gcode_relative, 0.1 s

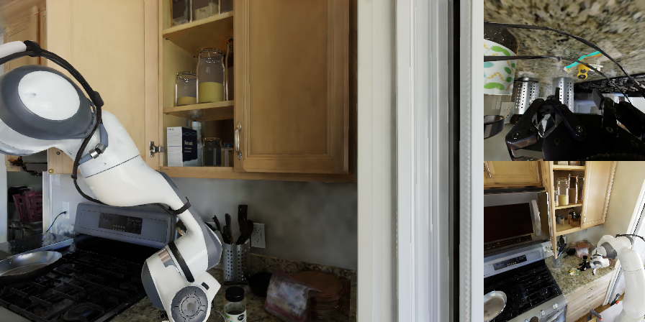R 628 -1 91, 65 55 -53, -65 76 0, 67. Camera 42 -482 546, 89 45 -1, 45 -89 0

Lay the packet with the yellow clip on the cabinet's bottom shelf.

G91 G1 X4.1 Y11.1 Z-2.3 A-0.2 B0.3 C0.9 S59.3
